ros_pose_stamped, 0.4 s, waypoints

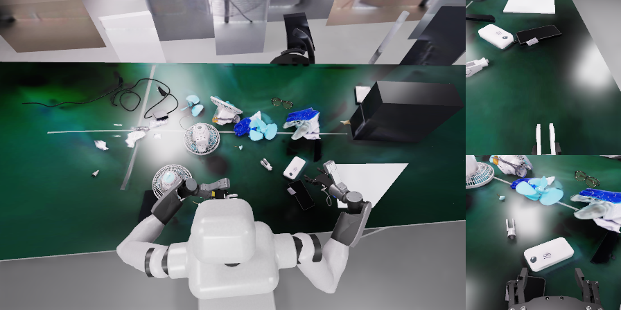R 368 -422 161, 76 33 -57, 40 -91 1, 70. L 313 -5 58, 0 -70 -71, -100 1 -1, 24. Camera -81 -2 1266, 47 -3 -88, -8 -100 -1
right_pose: {position: {x: 0.3682, y: -0.4220, z: 0.1606}, orientation: {x: -0.866, y: -0.185, z: -0.456, w: 0.091}}
right_gripper: {position: 0.0704}
left_pose: {position: {x: 0.3134, y: -0.0046, z: 0.0581}, orientation: {x: 0.649, y: -0.659, z: 0.270, w: 0.268}}
left_gripper: {position: 0.0244}

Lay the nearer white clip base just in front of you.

left_pose: {position: {x: 0.3040, y: 0.0096, z: 0.0208}, orientation: {x: 0.652, y: -0.656, z: 0.268, w: 0.271}}
left_gripper: {position: 0.0074}
